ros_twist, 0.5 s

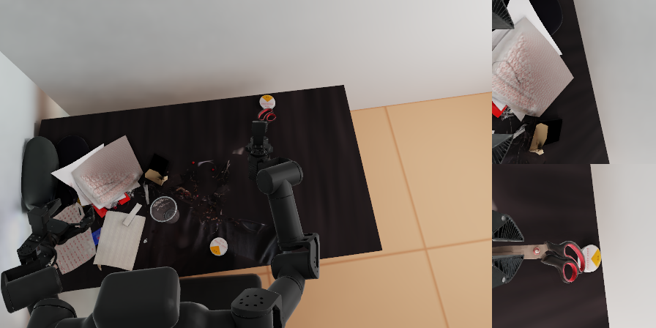R 610 -283 107, 65 -6 -75, -7 -100 2, 17. L 373 322 209, 78 -23 -58, -28 -96 0, 108. Camera 117 -212 1386, 30 -1 -95, -3 -100 0

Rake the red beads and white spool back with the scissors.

right_twist: {linear: {x: 0.170, y: -0.016, z: -0.024}, angular: {x: 0.00, y: 0.00, z: 0.00}}
right_gripper: {position: 0.000}
left_twist: {linear: {x: 0.000, y: 0.000, z: 0.000}, angular: {x: 0.00, y: 0.00, z: 0.00}}
left_gripper: {position: 0.108}
